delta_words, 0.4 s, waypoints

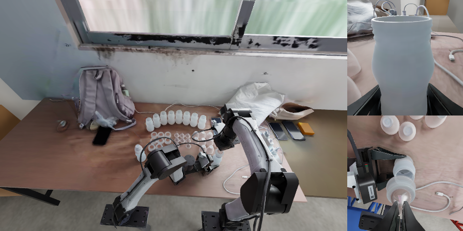R 230 613 346, 0 100 4, 96 -1 28, 7. L 228 764 348, 96 9 28, 28 0 -96, 50. Camera 799, 0 74 68, 100 0 0

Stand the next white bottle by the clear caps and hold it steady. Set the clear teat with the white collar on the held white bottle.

R left 1 down 9 away 5 tipnear 1 close 5 L right 0 close 41
